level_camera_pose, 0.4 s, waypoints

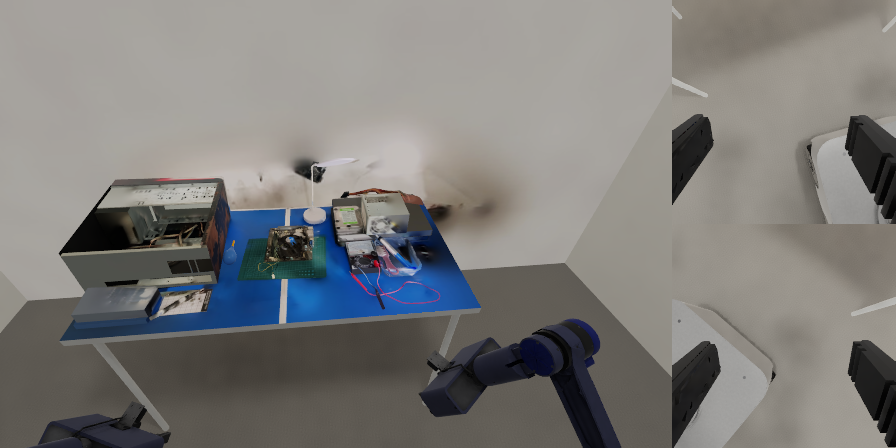R 199 664 323, -27 91 30, 76 0 65, 57. L -354 672 239, 14 86 48, 96 0 -27, 59. Base. Head 0 38. Camera 799, 0 61 80, 100 1 0
R550666331473591530576500565057 L412668310514586548596500473059 B500500500 E500500

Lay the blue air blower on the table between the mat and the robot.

R550666331473591530576500565056 L412668310514586548596500473060 B520500496
